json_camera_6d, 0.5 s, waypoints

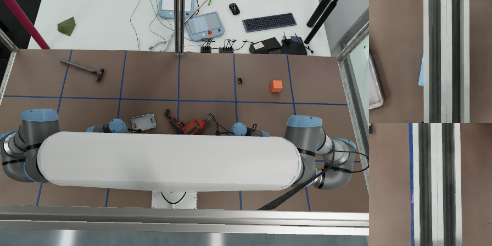R 263 146 1560, -2 36 93, 3 -93 36, 43. L -335 127 1555, -1 37 93, -3 93 -37, 44. Camera 1598, 2 -36 -93
{"right": {"position": [0.263, 0.146, 1.560], "rotation": [-0.999, -0.031, -0.008, 0.025, -0.931, 0.364], "gripper": 0.043}, "left": {"position": [-0.335, 0.127, 1.555], "rotation": [0.999, 0.035, 0.002, -0.032, 0.930, -0.366], "gripper": 0.044}}

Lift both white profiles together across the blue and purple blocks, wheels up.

{"right": {"position": [0.263, 0.151, 1.564], "rotation": [-0.999, -0.033, -0.007, 0.028, -0.932, 0.362], "gripper": 0.004}, "left": {"position": [-0.335, 0.131, 1.559], "rotation": [0.999, 0.036, 0.003, -0.032, 0.930, -0.367], "gripper": 0.003}}
